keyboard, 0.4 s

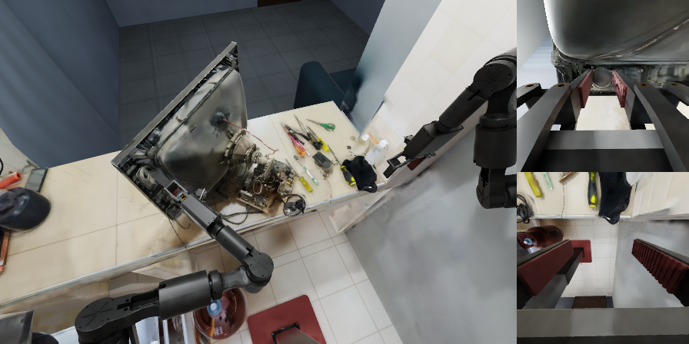R 471 629 379, 1 100 -1, 95 -1 32, 86. L -273 535 295, -78 0 63, 0 100 0, 33. Camera 864, 0 86 51, 100 0 0

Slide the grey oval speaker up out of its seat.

L> r21 x7
